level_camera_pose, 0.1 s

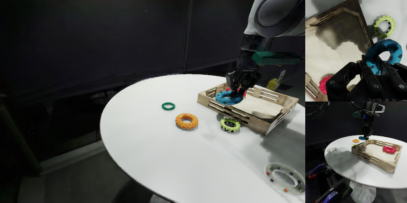R 321 269 514, -9 100 -1, -98 -9 -17, 30. Camera 365, -2 49 87, 100 4 0
R580567379491600499402491483030

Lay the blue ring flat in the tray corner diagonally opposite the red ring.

R601566374479598500410481462000
